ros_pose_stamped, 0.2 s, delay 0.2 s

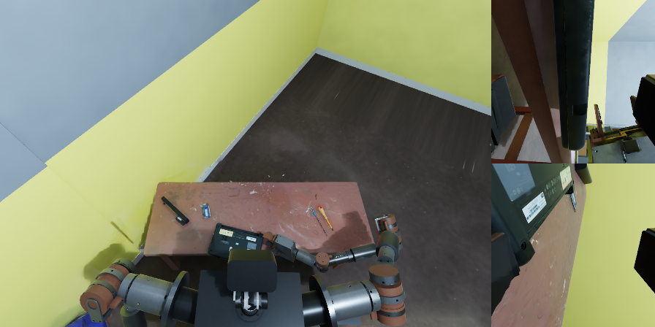R 303 -95 97, 48 84 -26, 15 21 96, 72. L 171 54 17, 97 -24 -6, 6 -1 100, 71. Camera -129 12 1384, 57 1 -82, 3 -100 1
right_pose: {position: {x: 0.3032, y: -0.0947, z: 0.0966}, orientation: {x: 0.214, y: 0.765, z: 0.589, w: 0.148}}
right_gripper: {position: 0.0720}
left_pose: {position: {x: 0.1712, y: 0.0535, z: 0.0173}, orientation: {x: 0.573, y: 0.448, z: 0.422, w: 0.541}}
left_gripper: {position: 0.0715}

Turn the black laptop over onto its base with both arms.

right_pose: {position: {x: 0.2733, y: -0.0928, z: 0.0888}, orientation: {x: 0.169, y: 0.777, z: 0.593, w: 0.126}}
right_gripper: {position: 0.0719}
left_pose: {position: {x: 0.1711, y: 0.0535, z: 0.0172}, orientation: {x: 0.573, y: 0.449, z: 0.422, w: 0.541}}
left_gripper: {position: 0.0720}
